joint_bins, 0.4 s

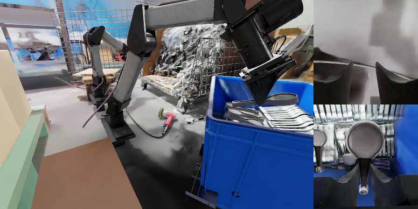R joints -53 118 122 -57 1 -1, 298 -624 306, 35 -48 -80, -80 -60 1, 20. L joints 24 89 59 -34 11 21, 316 338 178, 48 0 -88, 0 -100 0, 41. Camera -128 -780 438, 47 79 -39, 86 -51 0

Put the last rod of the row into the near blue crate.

128 147 79 174 127 128 0 128 128 128 128 128 128 123
